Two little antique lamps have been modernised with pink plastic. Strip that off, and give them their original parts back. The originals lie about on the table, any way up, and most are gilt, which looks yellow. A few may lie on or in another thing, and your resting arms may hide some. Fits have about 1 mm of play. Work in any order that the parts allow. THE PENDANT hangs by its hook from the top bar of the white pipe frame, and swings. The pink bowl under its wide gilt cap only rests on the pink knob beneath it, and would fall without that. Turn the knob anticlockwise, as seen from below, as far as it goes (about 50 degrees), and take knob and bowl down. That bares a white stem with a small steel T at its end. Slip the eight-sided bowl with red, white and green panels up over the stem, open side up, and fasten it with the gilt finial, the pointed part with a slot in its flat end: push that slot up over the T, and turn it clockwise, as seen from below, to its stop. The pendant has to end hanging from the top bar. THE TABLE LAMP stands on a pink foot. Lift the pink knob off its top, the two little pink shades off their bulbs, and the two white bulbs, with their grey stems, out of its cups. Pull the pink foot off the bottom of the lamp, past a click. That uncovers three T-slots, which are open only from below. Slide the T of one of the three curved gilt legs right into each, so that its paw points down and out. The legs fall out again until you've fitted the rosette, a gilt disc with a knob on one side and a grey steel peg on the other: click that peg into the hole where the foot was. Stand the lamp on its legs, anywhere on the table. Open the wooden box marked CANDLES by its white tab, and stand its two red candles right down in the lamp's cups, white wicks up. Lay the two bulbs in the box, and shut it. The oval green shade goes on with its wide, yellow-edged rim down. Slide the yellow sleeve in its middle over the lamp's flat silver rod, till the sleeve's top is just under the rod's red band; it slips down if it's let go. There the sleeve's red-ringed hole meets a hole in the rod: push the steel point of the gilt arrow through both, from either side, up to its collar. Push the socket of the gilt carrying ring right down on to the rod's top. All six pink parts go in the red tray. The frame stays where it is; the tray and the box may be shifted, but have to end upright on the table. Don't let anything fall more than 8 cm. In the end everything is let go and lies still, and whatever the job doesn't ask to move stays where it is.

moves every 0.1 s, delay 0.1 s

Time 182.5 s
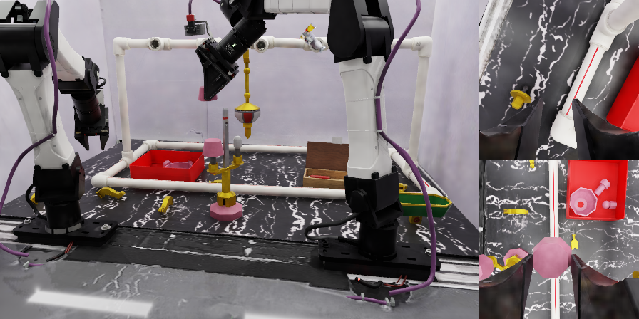C518 R476531470429569515515493599045 L395571501482573566596500526037

R449537564508526499490 L501485510505502499500
R448535563509526501490 L500490507504501500500
R447535558508524505490 L500495503
R446535553507523508490
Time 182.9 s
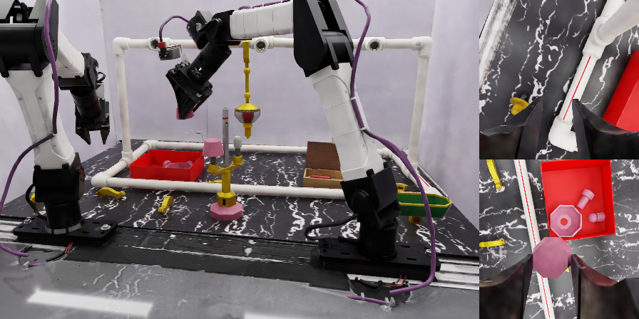C518 R459544483435570529530489595045 L395567504484570569597498525037

R450537553504522511490
R452537557502521514490
R458532564502521517490
R463529569502522520490
